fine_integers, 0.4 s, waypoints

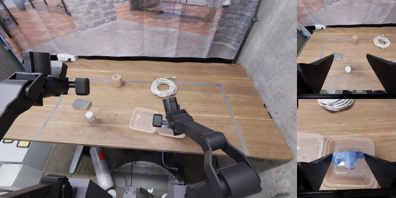R 347 -176 47, 54 -4 -84, -7 -100 1, 86. L 352 248 286, 77 -1 -64, -1 -100 1, 86. Camera -57 -78 702, 64 3 -76, 6 -100 0
34671,-17622,4744,29866,-977,8793,8572,35232,24785,28618,28343,-22,13328,8600

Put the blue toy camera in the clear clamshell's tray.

33985,-17542,11253,29844,-1005,8887,8600,35233,24785,28625,28345,-22,13323,8600
